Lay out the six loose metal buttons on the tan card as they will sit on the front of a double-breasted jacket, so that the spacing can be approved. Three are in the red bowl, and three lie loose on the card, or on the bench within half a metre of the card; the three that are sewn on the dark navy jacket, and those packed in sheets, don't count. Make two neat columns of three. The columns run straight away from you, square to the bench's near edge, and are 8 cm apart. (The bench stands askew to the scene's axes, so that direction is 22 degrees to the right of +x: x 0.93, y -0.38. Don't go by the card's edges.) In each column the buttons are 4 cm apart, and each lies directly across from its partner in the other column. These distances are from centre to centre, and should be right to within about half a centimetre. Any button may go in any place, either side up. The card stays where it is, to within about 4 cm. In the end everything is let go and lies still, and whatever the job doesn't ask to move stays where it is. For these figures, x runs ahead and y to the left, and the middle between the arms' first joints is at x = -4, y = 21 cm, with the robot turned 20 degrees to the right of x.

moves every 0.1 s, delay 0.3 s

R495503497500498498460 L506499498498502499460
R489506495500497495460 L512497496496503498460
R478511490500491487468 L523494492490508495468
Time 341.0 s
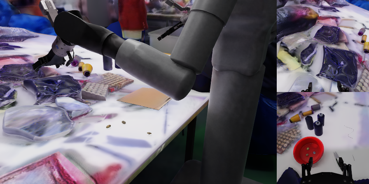C523 R532563598423559524531500595071e646544542 L419565471444560557573503569071e522546394

R470515487501487481487 L532493489485512492487
R469512489502485480500 L531491486481514492500
R471511490501484479500 L530493487480515492500
R473511493502484478500e453444559 L527495486480515492500
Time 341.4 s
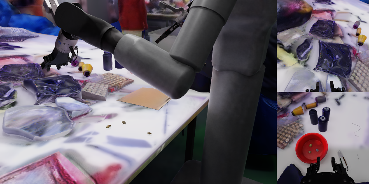C523 R525569594433573515519497598028e638540553 L428564467455571554580505560028e518538387

R474511494502484478500 L525497484479515491500
R477514499504484476500e435436537 L521500474477515493500
R474514498503484475500e422444519 L524500474478515492500e476434500
R471515497503485478500e418456502 L528502472479515491500e483446504
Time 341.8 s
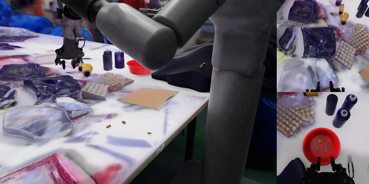C523 R515575588452588502497496600027e622526571 L441563465476587543591505541027e507519377

R469515497504487482500 L533505470478516490500e487457508
R479515497503493490500 L535512466486510495500
R486510499502498497500 L536518467496503499500
R496506501 L538529463
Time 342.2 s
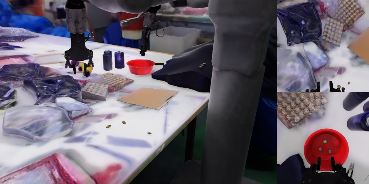C523 R506584584484599496474500597027e596508578 L453565455495598518598501518027e498496375

R499502499 L535534462
L529530467
L524526472
L516518481
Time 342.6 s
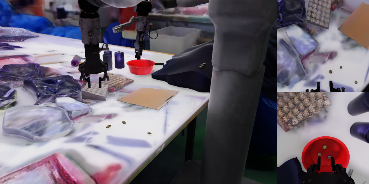C523 R501587584490599497471500596027e584505574 L469576440498599511599500512027e505491366

L511512486
Re498494501 L505505494
Re498494501 L503502497
R500499503
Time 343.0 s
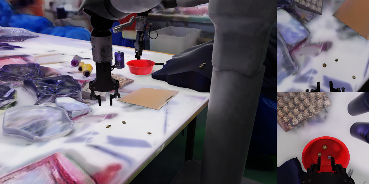C523 R501587584490599497471500596027e584505574 L475583432499599511599500513027e511489361

hold
hold
hold
hold
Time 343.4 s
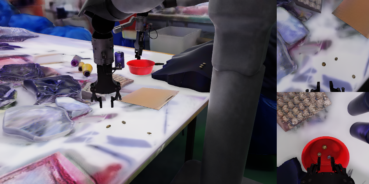C523 R501588584490599498470499595027e584504574 L476584431499599511599500513027e512489360

hold
hold
hold
R499504500 L500506503
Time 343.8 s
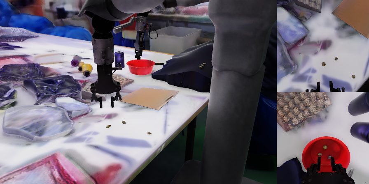C523 R501588584490599497470500596027e584504574 L476584431499599511599500513027e512489360

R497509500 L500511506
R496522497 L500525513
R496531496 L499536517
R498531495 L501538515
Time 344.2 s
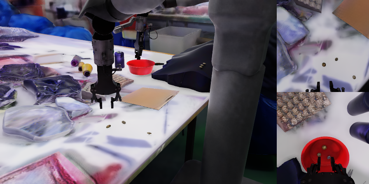C523 R501588584490599497471499596027e583505574 L476585431499599511599500513027e511490361

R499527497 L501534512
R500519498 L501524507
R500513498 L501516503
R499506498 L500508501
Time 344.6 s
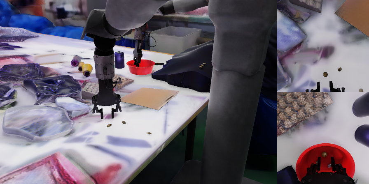C523 R499599584490599498470499595027e580509570 L475598437499599511599500513027e506495366

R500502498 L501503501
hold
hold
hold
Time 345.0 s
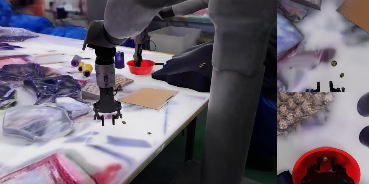C523 R499604584490599497470500596027e578512568 L476604438499599510599500513027e504498369

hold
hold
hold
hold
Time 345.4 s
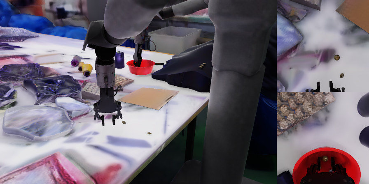C523 R499604583490599497470500596027e578512568 L476604438499599511599500513027e503499369

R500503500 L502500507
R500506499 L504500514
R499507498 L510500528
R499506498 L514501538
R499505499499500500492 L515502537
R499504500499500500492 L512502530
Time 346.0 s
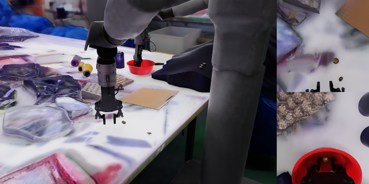C523 R499605583490599497471500596027e578512568 L477604442499599510599500513027e502501371

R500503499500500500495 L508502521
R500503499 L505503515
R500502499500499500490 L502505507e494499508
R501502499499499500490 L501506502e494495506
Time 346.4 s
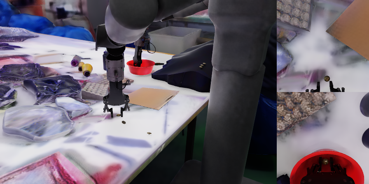C523 R499607583490599497471500596021e577513567 L482605455499599510599500513027e499507378

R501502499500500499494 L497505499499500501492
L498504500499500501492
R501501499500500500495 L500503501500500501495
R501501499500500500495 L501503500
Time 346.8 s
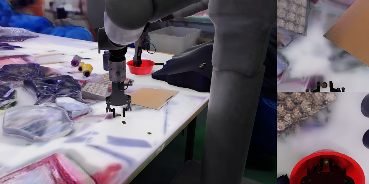C523 R499607583490599497471500596015e577513567 L483608458499599510599500513025e497508381

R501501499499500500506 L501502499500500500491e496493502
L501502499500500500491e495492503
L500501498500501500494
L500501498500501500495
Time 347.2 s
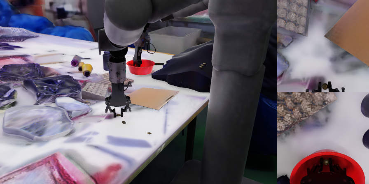C523 R499607583490599497470500596015e577513566 L483608458498599510599500513018e497508382

L500501498500500500495
L500501498499500500505
L500501498
L500501498
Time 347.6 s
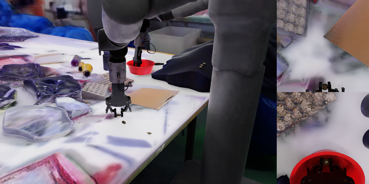C523 R499607583490599497470500596015e577513566 L483608458498599511599500512016e496506383

L500501498
L500501498
L500495498
L500488498
L501474507500499500500
L503463515
